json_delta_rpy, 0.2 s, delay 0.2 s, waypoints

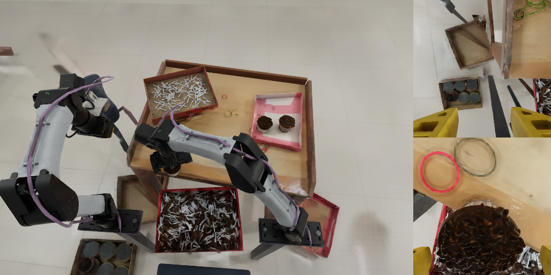R 197 112 65, 11 3 -99, 41 -91 1, 84. L 241 346 191, 25 -2 -97, -8 -100 0, 40. Camera -177 -38 881, 52 4 -85, 7 -100 0

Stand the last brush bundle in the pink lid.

{"right": {"position": {"x": 1.7, "y": 4.1, "z": -34.0}, "rotation": {"roll": 0.5, "pitch": -0.2, "yaw": -4.2}}, "left": {"position": {"x": -0.8, "y": 0.3, "z": 0.6}, "rotation": {"roll": 0.1, "pitch": 0.4, "yaw": 0.3}, "grip": 0.43}}
